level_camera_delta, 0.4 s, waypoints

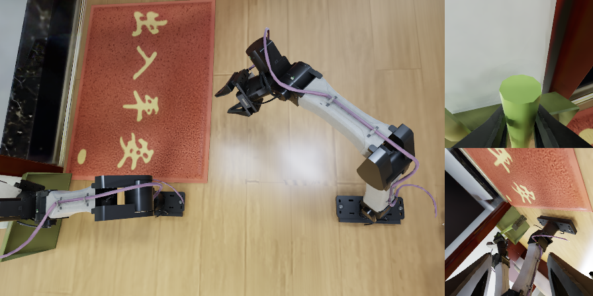R -87 739 279, -83 55 -12, 50 63 -60, 53. L -724 766 32, -85 46 26, 34 10 94, 22. Camera 1001, -13 97 20, 99 13 0

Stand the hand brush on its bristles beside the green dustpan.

R500500500500500500501 L500510505500502499478
